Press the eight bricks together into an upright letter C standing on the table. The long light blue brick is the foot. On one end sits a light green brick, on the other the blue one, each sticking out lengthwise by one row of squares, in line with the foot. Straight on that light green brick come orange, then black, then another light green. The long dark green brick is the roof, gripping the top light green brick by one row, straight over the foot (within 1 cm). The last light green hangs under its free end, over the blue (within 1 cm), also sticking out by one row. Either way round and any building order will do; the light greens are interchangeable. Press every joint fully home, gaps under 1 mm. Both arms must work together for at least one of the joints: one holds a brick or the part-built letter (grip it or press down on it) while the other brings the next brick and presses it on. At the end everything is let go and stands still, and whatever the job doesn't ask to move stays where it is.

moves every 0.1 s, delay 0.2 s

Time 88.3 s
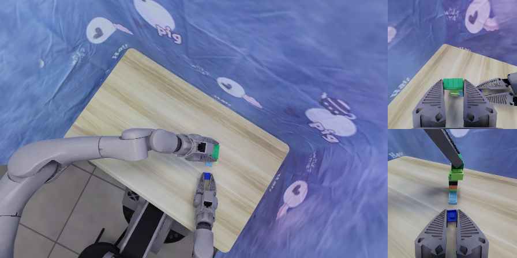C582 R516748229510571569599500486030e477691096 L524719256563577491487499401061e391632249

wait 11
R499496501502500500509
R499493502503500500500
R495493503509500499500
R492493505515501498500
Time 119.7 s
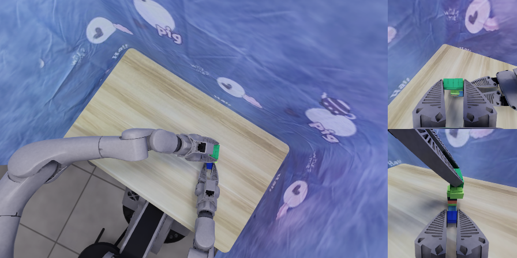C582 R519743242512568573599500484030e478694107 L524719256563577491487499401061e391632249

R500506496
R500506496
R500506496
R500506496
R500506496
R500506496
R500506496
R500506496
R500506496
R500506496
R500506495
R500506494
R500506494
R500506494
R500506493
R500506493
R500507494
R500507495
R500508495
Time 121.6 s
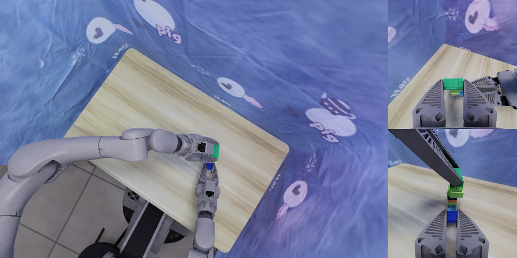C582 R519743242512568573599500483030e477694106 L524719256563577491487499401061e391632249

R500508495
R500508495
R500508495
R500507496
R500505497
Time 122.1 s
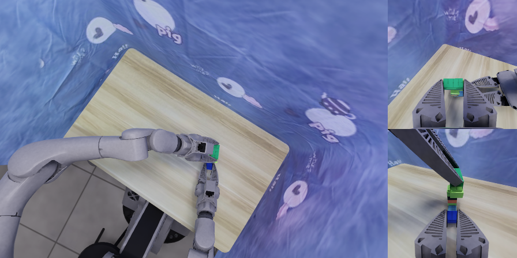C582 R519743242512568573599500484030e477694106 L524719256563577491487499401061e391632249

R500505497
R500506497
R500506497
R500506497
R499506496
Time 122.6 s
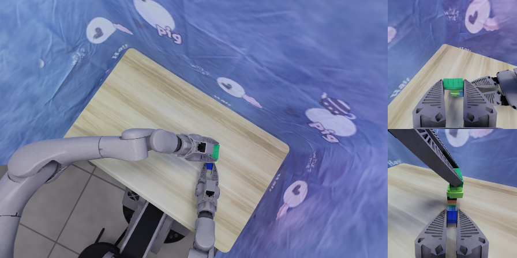C582 R519743242512568573599500483030e478694107 L524719256563577491487499401061e391632249

R499506496
R499506496
R499506496
R499506496
R499506496
R499506496
R499506496
R499506496
R499506496
R499506495
R499506495
R498506494
R498506494
R499506494
R499506495
R499507495
R500506496
R500506496
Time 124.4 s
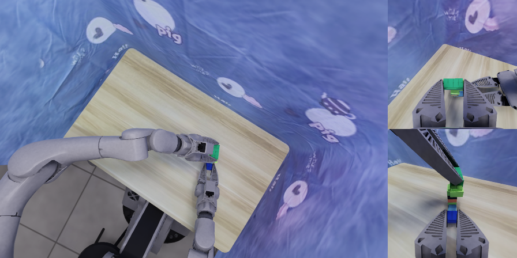C582 R518744241512568572599500483030e477694106 L524719256563577491487499401061e391632249

R500505496
R500505496
R500505496
R500505496
R500505496
R500505496
R500505496
R500505497
R500505497
R500504497
R500504497
R500504497
R500504497
R500503497
R500503497
R500503497
R500503497
R500503497
R500503497
R500503497
R500503497 L499498499
R500503497 L499494499
R500503497 L500492490500501500500
R500503497 L502492484500502499500
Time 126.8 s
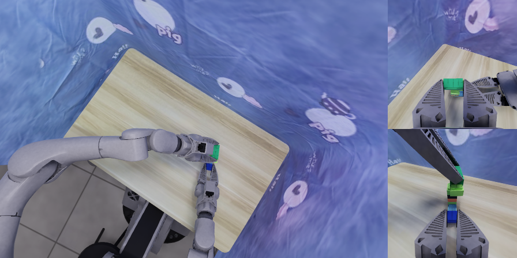C582 R518744241512568572599500483030e477694106 L524719255562578490486499401061e391632249

R500503497 L504491482
R500503497 L503493484499502499500
R500503497 L502494486
R500503497 L502498491
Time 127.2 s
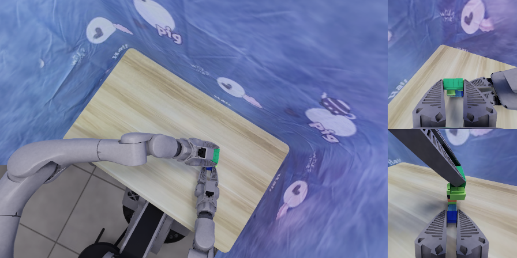C582 R518744241512568572599500483030e477694106 L524718250562578490484499401061e391632249

R500503497 L502501495
R500503497 L502502498
R500503497 L503502499
R500503497 L503502500
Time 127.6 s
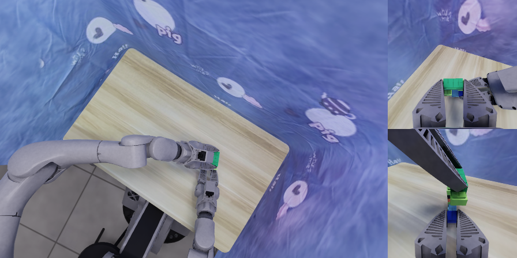C582 R518744241512568572599500483030e477694106 L524718248562578488484498401061e391632249

R500503497 L503503500
R500503497 L503502499
R500503497 L503500499
R500503497 L503498499
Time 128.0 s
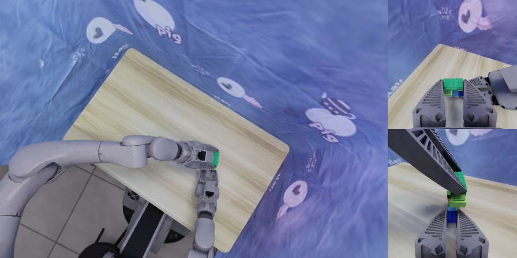C582 R518744241512568572599500483030e477694106 L524720248562578488484498401061e391633249

R500503497 L503497499
R500503497 L503497499
R500503497 L503497499
R500503497 L502497500
R500503497 L501498500
R500503497
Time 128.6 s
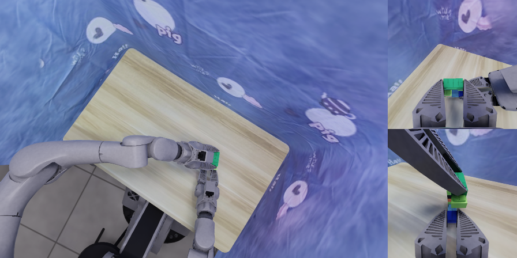C582 R518744241512568572599500483030e477694106 L524720248562577488484498401061e390633249

R500503497
R500503497
R500503497
R500503497
R500503497
R500503497 L495501498
R500503497 L490502496
R500503497 L489505496
R500503497 L489507495
R500503497 L493507496
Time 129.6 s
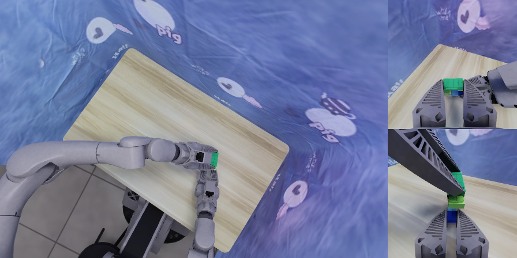C582 R518744241512568572599500483030e477694106 L522721247563577489483499401061e388634248

R500503497 L497506497
R500503497 L499505498
R500503497 L499505498
R500503497 L498505499
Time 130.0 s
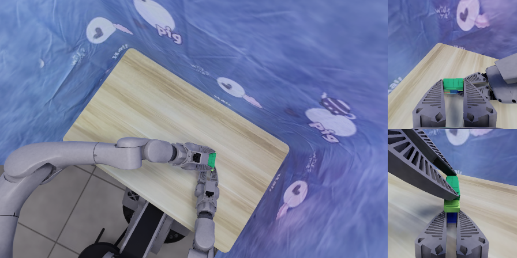C582 R518744241512568572599500483030e477694106 L520722246563577489483499401061e386635248

R500503497 L498505500
R500503497 L499505500
R500503497 L499506501
R500503497 L499506501
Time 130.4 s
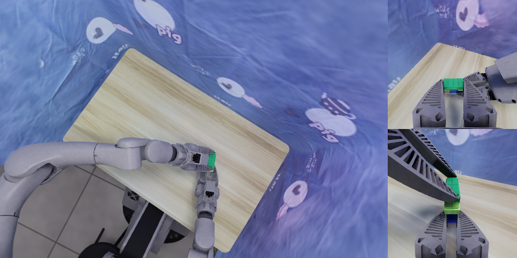C582 R518744241512568572599500483030e477694106 L520723246563577488483499401061e386635248

R500503497 L499506500
R500503497 L499506499
R500503497 L499506499
R500503497 L498506499
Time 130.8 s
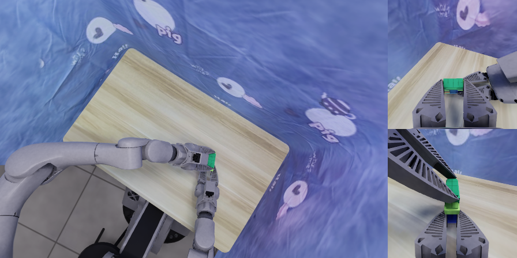C582 R518744241512568572599500483030e477694106 L520724246563577488483499401061e387636248

R500503497 L497507499
R500503497 L496507499
R500503497 L495508499
R500503497 L495507499
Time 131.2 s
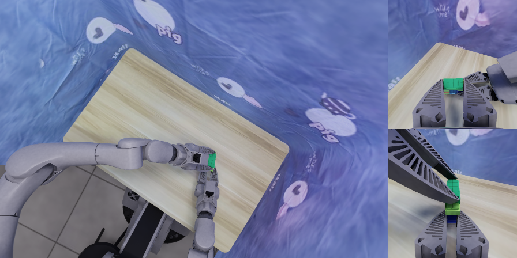C582 R518744241512568572599500483030e477694106 L521724246563576488483499401061e386636248

R500503497 L496507499
R500503497 L497505499
R500503497 L498504498
R500503497 L498504498
R500503497 L497505499
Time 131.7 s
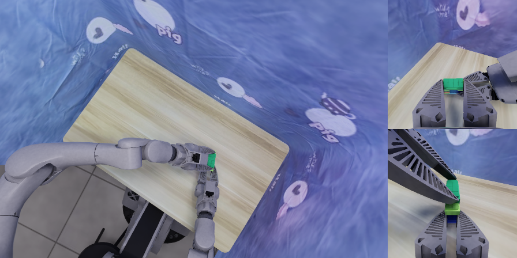C582 R518744241512568572599500483030e477694106 L521724246564576489483499401061e386636248

R500503497 L497505499
R500503497 L497505499
R500503498 L496505500
R500503498 L496505500
R500503497 L496505500
R500503497 L496505500
R500503497 L496505500
R500503497 L496505500
R500503498 L496505500
R500503498 L496505500
R500503497 L496505500
R500503497 L495507500
R500503498 L493509501
R500503498 L493509500
R500503497 L495507499
R500503497 L496506499
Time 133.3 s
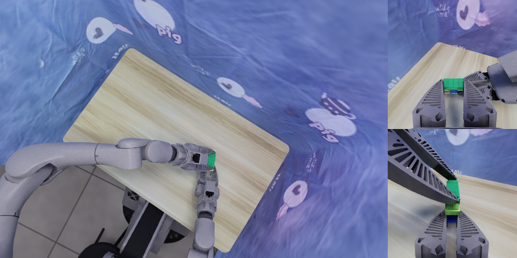C582 R518744241512568572599500483030e477694106 L520725246564576489484499401061e386636248

R500503497 L497504499
R500503497 L499502498
R500503498 L499502498
R500503498 L498503499
R500503497 L498503500
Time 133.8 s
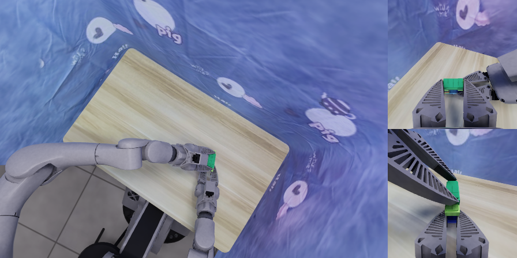C582 R518744241512568572599500483030e477694106 L520725246563576488483499401061e386636248

R500503497 L497503500
R500503498 L497503500
R500503498 L498503500
R500503497 L498502500
R500503497 L497503500
R500503498 L497503500
R500503498 L498502500
R500503497 L498502500
R500503497 L497503500
R500503498 L498503500
R500501499 L498501499
R500499500 L499500499
R500500500499500500518 L499500499500500501518
R500500500499500500518 L499500499500500501518
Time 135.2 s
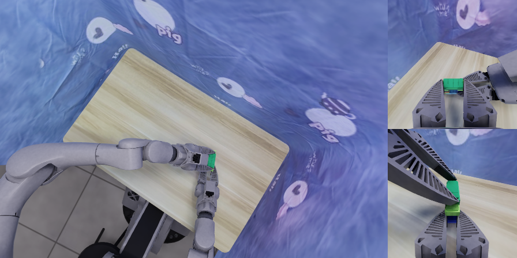C582 R518744241512569572599500483030e477694106 L520725246563577489483499401061e387636248

R500499501500500500511 L500500499500500500511
R500496503
R500496503
R500496504
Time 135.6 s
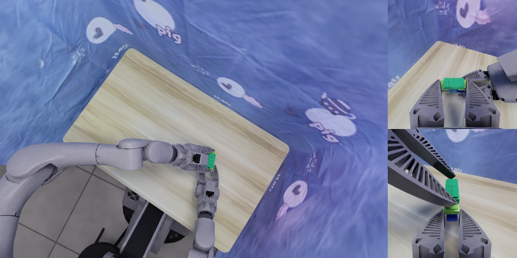C582 R518746240512570570599501483045e478694107 L520725246562577489484499401077e387636248

R500496503
R499493498 L497493500
R499490493 L493487501
R498486483 L486476504
R496482477 L481470506
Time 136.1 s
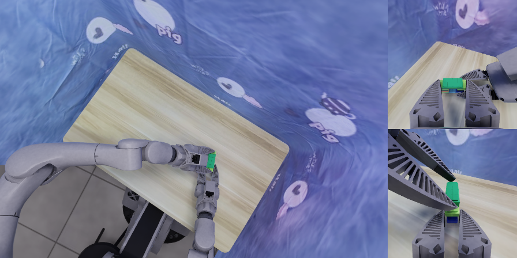C582 R518742240512569571599500483045e477693105 L519723246563577488483499401077e384635248

R494486475504501499500 L475481508499502495500
R494492475509503498500 L470495508498504489500
R496500481505503499500 L478504508499502492500
R497501482504503500500 L480506505499502494500
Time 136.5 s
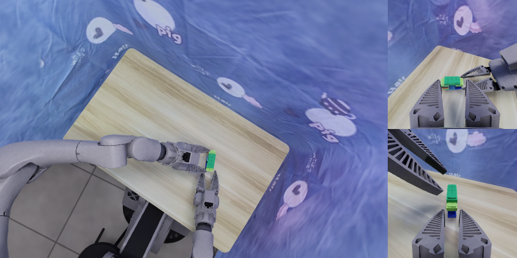C582 R517735232515563576598499482045e473690096 L511714247569571485480499402077e374632248

R499496484506503499500 L481502503499503492500
R498498482506503499500 L479504504499503492500e471510487
R499500487503502499500 L485505502499502495500e482508491
R500502488502502499500 L488506501498501497500
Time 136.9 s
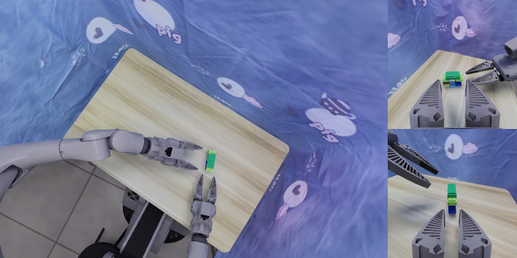C582 R516733227518557580598500478045e466683083 L504714249575563481476500403077e362634244

R501501490502502499500 L489504503499501496500
R500502490502502500500 L489504503500501496500
R500501491502502500500 L490504503500501497500
R501502492 L491503503500501498500
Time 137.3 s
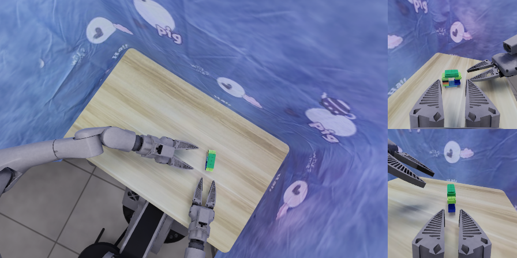C582 R515733224520553582597500476045e462679078 L500715249579558479475499403077e356636241

R501502493501501499500 L492503503500501498500
R501501493502501499500 L493503503500501498500
R500501493 L492503503500501498500
R501502494 L494502502
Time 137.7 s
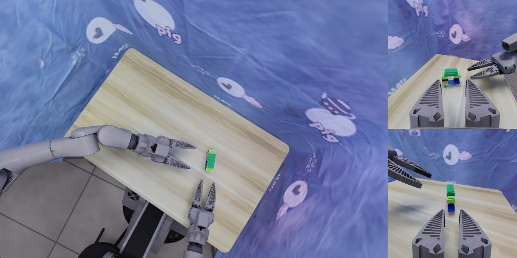C582 R515732222522550584597500475045e460676075 L497715249580555477473499404077e354636240

R501502497 L496502502
R501501498 L498501502
L499501501
L499501501
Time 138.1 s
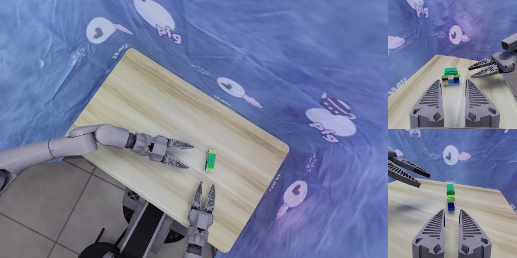C582 R515733220522550583597500474045e459675074 L496715250581554477473499404077e353636239

L499501501
hold
hold
hold
hold
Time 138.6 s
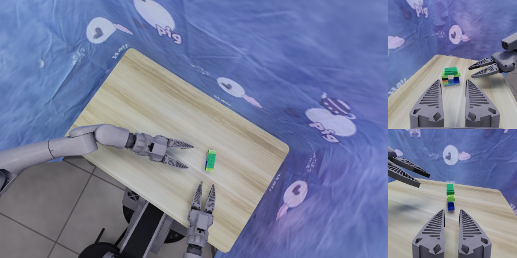C582 R515733220522551583597500474045e459675074 L496716250581554477473500404077e353636239

hold
hold
hold
hold
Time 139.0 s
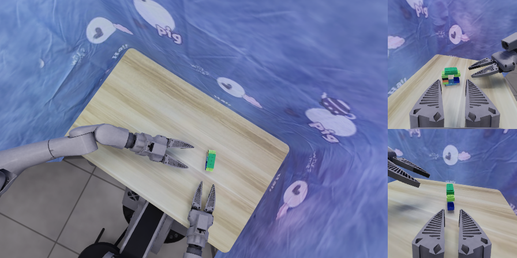C582 R515733220522551583597500474045e459675073 L496716250581554477473500404077e353636239

hold
hold
hold
hold
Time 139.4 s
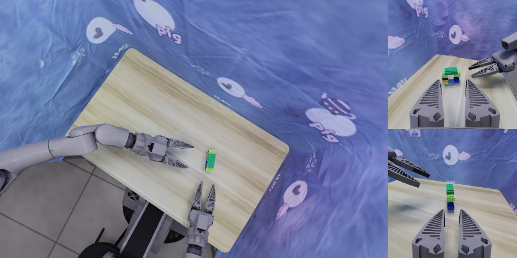C582 R515733220522551583597500474045e459675073 L496716250581554477473500404077e353636239

hold
hold
hold
hold
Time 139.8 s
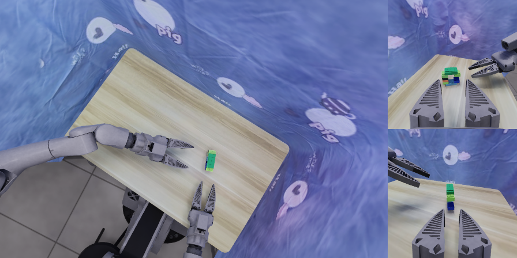C582 R515733220522551583597500474045e459675073 L496716250581554477473500404077e353636239

done
